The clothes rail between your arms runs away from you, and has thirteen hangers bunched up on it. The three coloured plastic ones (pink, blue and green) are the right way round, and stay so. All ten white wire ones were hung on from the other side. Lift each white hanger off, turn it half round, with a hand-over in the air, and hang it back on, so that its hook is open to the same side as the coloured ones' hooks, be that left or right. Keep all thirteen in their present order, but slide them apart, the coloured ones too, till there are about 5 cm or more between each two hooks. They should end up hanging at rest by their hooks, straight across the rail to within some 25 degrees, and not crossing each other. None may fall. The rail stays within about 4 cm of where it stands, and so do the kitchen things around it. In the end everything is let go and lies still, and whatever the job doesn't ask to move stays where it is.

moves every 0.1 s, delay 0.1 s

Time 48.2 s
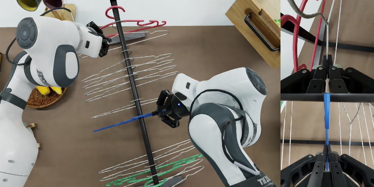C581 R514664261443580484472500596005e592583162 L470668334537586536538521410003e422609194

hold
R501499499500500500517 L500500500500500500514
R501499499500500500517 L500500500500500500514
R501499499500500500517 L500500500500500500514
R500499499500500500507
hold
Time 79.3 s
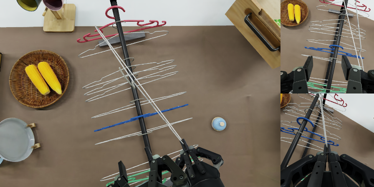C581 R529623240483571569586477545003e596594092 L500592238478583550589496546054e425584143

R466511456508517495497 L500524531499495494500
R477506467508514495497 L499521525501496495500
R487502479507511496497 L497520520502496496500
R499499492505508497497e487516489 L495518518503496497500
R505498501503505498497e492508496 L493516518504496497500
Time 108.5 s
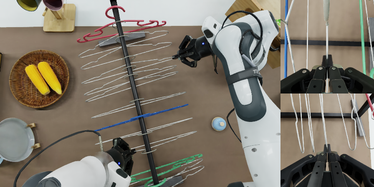C581 R537680321435576497483489598004e584615204 L496668228542590511526499404003e402582127

R500498499
R500498501
R500500502
R501502503
R501503503
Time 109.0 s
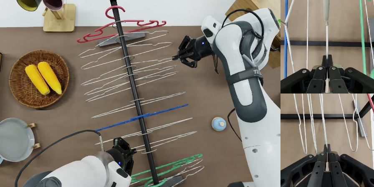C581 R536679320435576495482491598004e584615204 L497668228543590511526499404003e402582127

R501504503
R500503502
hold
R498499501
R498498500
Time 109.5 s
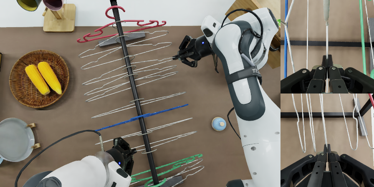C581 R537680320436577495482491598004e584616205 L497668228543590511526499404003e402582127

R499498500
hold
hold
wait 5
R503496499498499501497 L499500500500500500514
R508493500496498500497 L499500500500500500514
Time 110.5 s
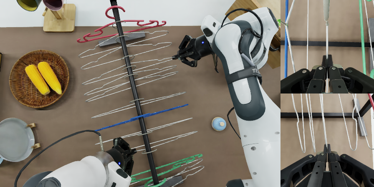C581 R537680320436576495482491598003e585617205 L497667228543590511526499404003e402582127

R515489503497498500497 L499500500500500500514
R521488508
R523484509502501496497 L496494499
R522480507506503494497 L493487498
R523471505509505489497 L487476496
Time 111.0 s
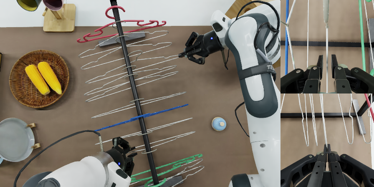C581 R543675321435576493482493598003e588617207 L497666228543590511526499404017e402582126

R526462502512506486497 L481466495
R540454503511506486497 L473454495
R553450503508505488497 L467447496
R568452502505506491497 L459438498499492503500
R577455500502507493497 L453432499500484503500
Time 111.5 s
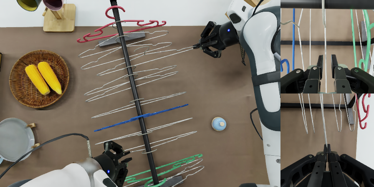C581 R556659325446584506485484598003e590611202 L492652226545588511526499403017e397584119

R579456493500508495497 L452434501500475502500
R576456487498510497497 L453439501500470502500
R567451477498512498497 L458450501499467502536
R560446469498513499497 L463457502499465502536
R542440456498516500497 L469463504499464502535
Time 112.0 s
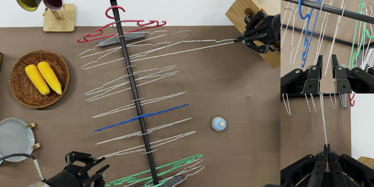C581 R586642323451586512497485599003e599605199 L477627226543587524553498415025e392589106

R528438445497518502497 L472466506499463502522
R503447434497523506497e502436408 L477468507499463502510
R482458427497527510497e510434386 L480468508499463502500
R462477423500529512497 L489469510499463502500
R448495418502529514497 L497470512499463502500
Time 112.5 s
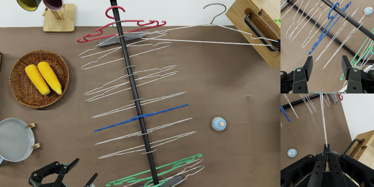C581 R596617308456586525527486595003e603589178 L470613226531586540583496444054e398591097

R436520411502526514497 L508471514499463501500
R430549403500523513497 L517472516499463501500
R426572401500521510497 L525474519499462501500
R422583402500520507497 L531474522499462500500
R421584402501519503497 L536474525499462500500
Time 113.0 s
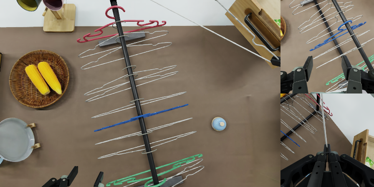C581 R574603285458574552563482576003e613580136 L477602227511586551599494489054e411590100

R429579406502519501497 L539473527499463499500
R441559416506520498497 L542472530499463498500
R449532426510521498497 L545470532499463497500
R453516433511521498497e480527431 L545471538500465496500
R454510437511521498497e474529437 L541474536499472496500
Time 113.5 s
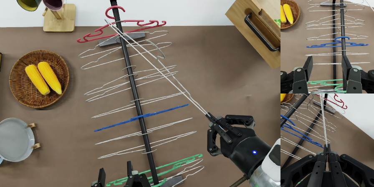C581 R545622256471574561577481561003e614584110 L492597231488585552596496528054e423586116

R474507458509515498497 L530475538499478492500
R473507462509515498497 L515485542497484488500
R469507461508516497497 L504500546495489487500
R462508459508516497497 L497518542495493490500
R460507457507516496497 L495527532497495494500
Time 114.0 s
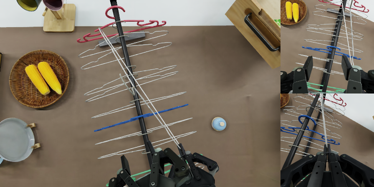C581 R527626237485569571587475542003e605592094 L501593241479585549588494547054e425584148

R472500468506513496497 L495524523501496496500
R483495480505510497497 L494521517502496498500
R496491493504506498497 L491519515504496500500
R502491501503503499497 L490517515504496500500
R505492504502502499497 L489516516504496500500
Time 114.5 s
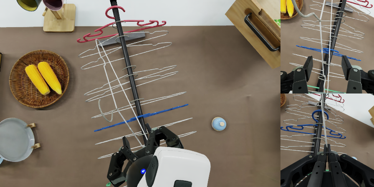C581 R516629224497566575591471529003e597598086 L501602248482587545587492548054e424584150

R505493504 L488515517504497500500
R504493503 L488509515503497500500
R503493503 L489504512503497500500
R503494502 L490499510503498501500
R502496501 L492497509503498500500
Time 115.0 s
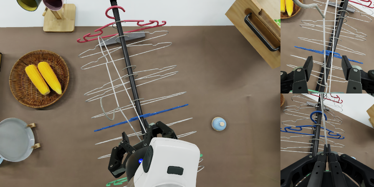C581 R516628225498565576591470528003e596599086 L500608250482587545586492550054e424584148

R502497500 L492496509503498500500
R502498500 L492497509503498500500
L493497508
L496499505
L498500502
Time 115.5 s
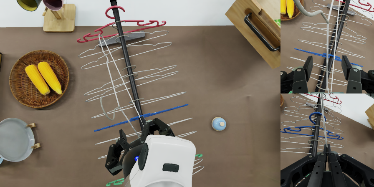C581 R517627225499564576591470527003e596599086 L498607251481586547586491551054e424584147

hold
hold
hold
hold
hold
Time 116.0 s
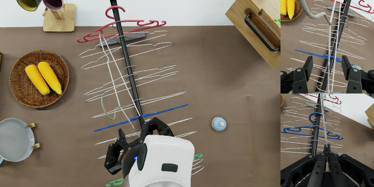C581 R517627226499564576591470527003e596599086 L498607252480586548585491551054e424584146

hold
L501499501500502499476
L502498502500503498476
L500498501500502499460
L499499500500501500463
L500500499500500500470
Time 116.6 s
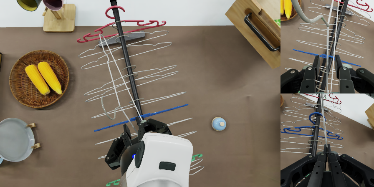C581 R517627226499564576591470527003e596599086 L498607252483586548586490549023e424584145

L501500499500500500483
hold
hold
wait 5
R500501500500499500517
R500501500500499500517
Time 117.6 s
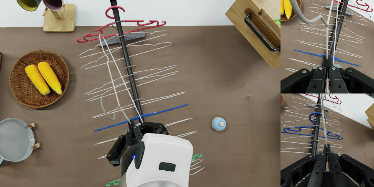C581 R517627225499564576591470527003e596599086 L498606252483586548586490549003e424584145

R500501500500499500516
R499501500500500500505
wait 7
R499495494 L497497506
R499489488 L494495512
R502483482500499500500 L484494519500501501496
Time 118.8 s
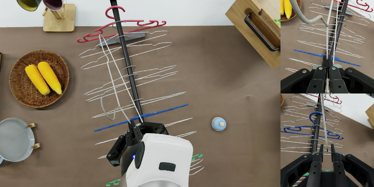C581 R517627225498564576591470528020e598599086 L498606252483586548586490549003e424584144

R504480476499498500500 L474495525499503501496
R517485482497490500500 L454498525498511504496
R528492490494483500500 L439500522497519505496
R539501498491476500508 L427501514498525508497
R543508503490471500508 L421501504500527511497
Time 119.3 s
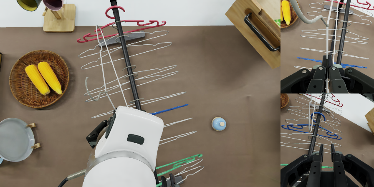C581 R522621220492565576588468537020e606601084 L486607260488589545592493538003e423583141

R540512504490467501508 L425503497501529512497
R537514502490466501500 L431507494500531511497
R532513500490465502500 L438511498500532510497
R528512499491465502500 L443515503500533509497
R521512497491465501500 L450519508500533508497
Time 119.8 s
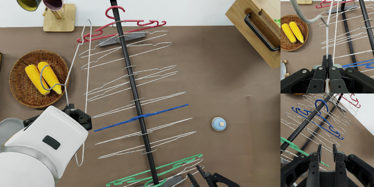C581 R539623223466574558566474571028e630599091 L459606262493588547600507502003e423583124

R516512495490465500500 L456522510501534508497
R507511493490465500500 L461524511501535507497
R500508493489465500500 L465525512501535506497
R496506494489466500500 L467527511500535504497
R494505496489466500500 L468529510500535503497
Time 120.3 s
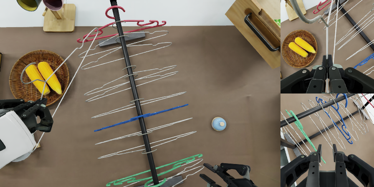C581 R545629222447579531529482594028e647599104 L440612266504588548591517462003e417583120

R494506499489466499500 L470534511500535501497
R494507500489466499500 L472540512500536500497
R495510500489467499500 L486552522500534500497
R495514500490467499500 L500561531500532500497
R491523499492475499500 L523565544500528500497
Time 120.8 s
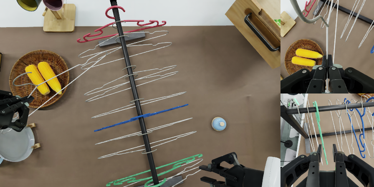C581 R546633219441581497487494599028e652595121 L426624270521588542567519428003e411582124

R486532498494483499500 L538565554500524499497
R479536495496491499500 L554556560500521499497
R474538493497495499500 L562545563499519499497
R474534494 L567534561499516500497
R476530496 L569528557500513500497
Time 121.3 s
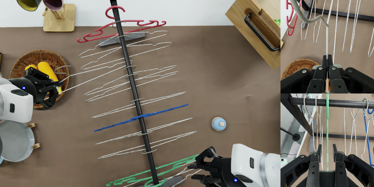C581 R540646216445582482469500595028e648591132 L441645289532588534544518412003e410583145

R479526497 L567525549500510499497
R480523498 L564525542500508499497
R481522498 L554523533500505500497
R481522498 L547521527500503500497
R483519499 L537519521
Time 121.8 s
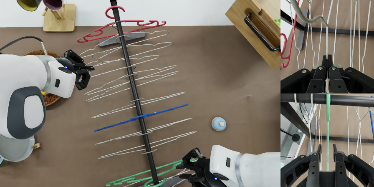C581 R534654214445582481468500595028e646590134 L461652301537587532536518409003e414587162

R485517500 L531517516
R487514500 L520513512
R488513501 L513510509
R488512501 L508507507
R488512501 L506507505
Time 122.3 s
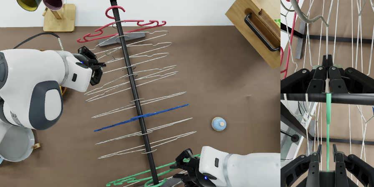C581 R530660213445582481468500595028e644588136 L468655305538587532535518408003e416589168

R489512501 L505507504
R489512501 L506507503
R491510501 L505506502
R493507502 L503503502
R495504503
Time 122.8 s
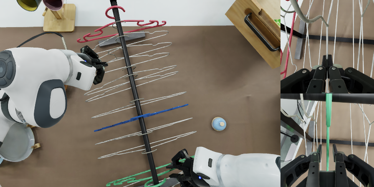C581 R528663212446582481468500595028e643588137 L470657306536588531535518408003e416590170

R496502503
R496502503 L498499499
R496502502 L498499499
R498502502 L498500498
R499501501 L498500498
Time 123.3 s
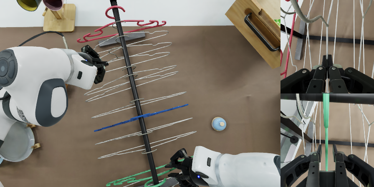C581 R527664212444581482469500595028e642587138 L470657306536588531535518408003e417590170

L498500498
L498500498
L498500498
L498500498
L498500498
R500499500500500500472 L505502500500500499497
R500499500500500500472 L511505501501500498497
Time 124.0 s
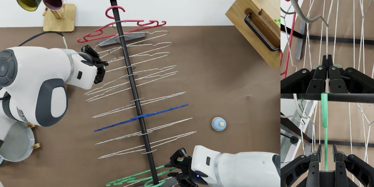C581 R527664213444581481469500595028e642587138 L470657306536588532535518408003e417590171

R500499500500500500473 L516509502
R500499500500500500488 L520513503
R500499500500500500495 L521517503
R500499500500500500495 L519519504
R500499500500500500495 L515520504
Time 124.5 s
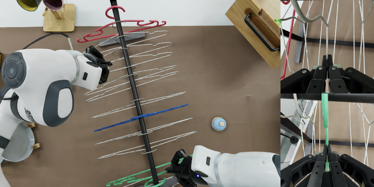C581 R527664213444581481469500595005e642587138 L474659307537587532535519408003e417591172

L512519503
R499496504 L509518502
R499492509500502500495 L507518501
R497492515500503500495 L507513500
R496495520499505500495 L506509500
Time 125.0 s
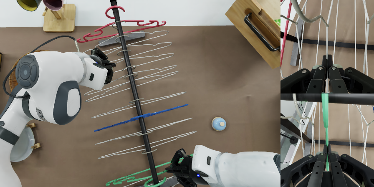C581 R526663214444581482469499595005e642587138 L476665308537587532536519408003e418592174

R496500520499504499495 L506505500
R495504519499503498495 L506503500
R495507517 L506503500
R495508515 L506503500
R496507512 L506503500
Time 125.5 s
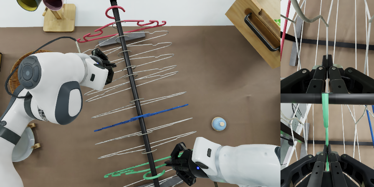C581 R525663219443580484473500596005e639586140 L476667308537587532536519409003e419593174

R497504508 L504502500
R498502506 L503501500
R499500504
R499500503
R499500503
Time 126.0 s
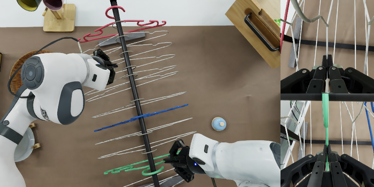C581 R525664221444581484473500596005e637585142 L477667308537587532535519408003e419593175

R499501503
R499501502
hold
hold
hold
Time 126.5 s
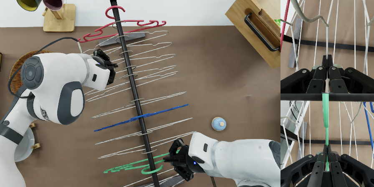C581 R524664221444581484473500596005e636584142 L478667308538587532536518408003e419593175

hold
hold
hold
R501500499500500501517 L500500500501501500514
R501500499500500501517 L500500500501501500514
R501500499500500500517 L500500500500501500514
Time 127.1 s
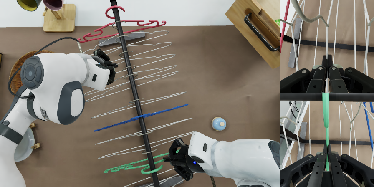C581 R524664222444581484473500596010e636584142 L478667308538587532536519409009e419593175

R501500499500500500506
hold
hold
hold
hold
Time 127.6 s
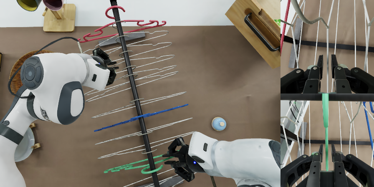C581 R524664222444581484473500596022e636584142 L478667308538587533535519408017e419593175

hold
hold
hold
R505494500
R509488501
R516476503 L496493497
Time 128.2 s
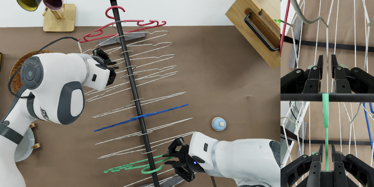C581 R524663222443581484473500596022e636585142 L478667308538587533535519408017e419593174

R523467505 L493485494
R534463507 L487472490
R543462507 L481460485
R560477505498500500506 L474447479
R574491503497500503506 L469439475500499500500
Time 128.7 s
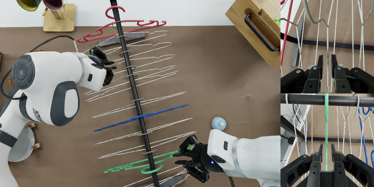C581 R534653224442580484472499596022e642587138 L475661306538587532535518408017e418591171

R584505501496499506506 L461431471500495499500
R588513499496497509500 L454427469500490498500
R587519496497496511500 L450430468499485497500
R584523494497496512500 L448436468497480496500
R574529492497496512500 L457453472497481497500
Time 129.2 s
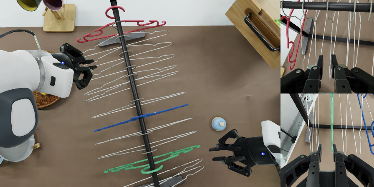C581 R568655228433572479471500596028e653595131 L460632297538585536544518412017e413585157

R565534491497496511500 L465468477497483497500
R532536488498496507500 L477486485498488499500
R502536486499497503500 L486498491498491500500
R479533484500497499500 L490504495498494501500
R469532487501498497500e494494505 L492505497498495501500
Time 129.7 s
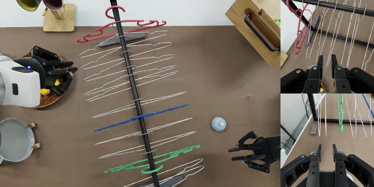C581 R581667224426562475468500595028e660601128 L454623292537584539554515417017e411583149

R471528491501499497500e493493507 L492503497499495501500
R475524494 L492502498499496501500
R480521496 L492501498500496502500
R482519498 L493500498
R482519498 L496499498
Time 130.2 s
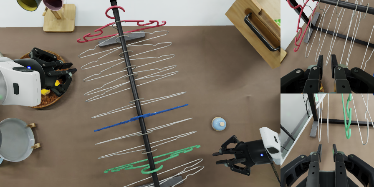C581 R572675220427563474466500594028e660600130 L452624292535585539557514419017e411583148

R482519498 L499499499
R485517499
R488515499
R490513501 L501500502
R491513501 L501500502
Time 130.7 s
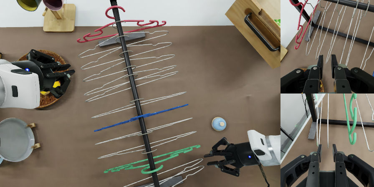C581 R566680218427563474466500594028e659600132 L451624291534586539558514420017e411583147

R492512501 L501500502
R492513501 L501500501
R492513501 L502500501
R492513501
R494511502
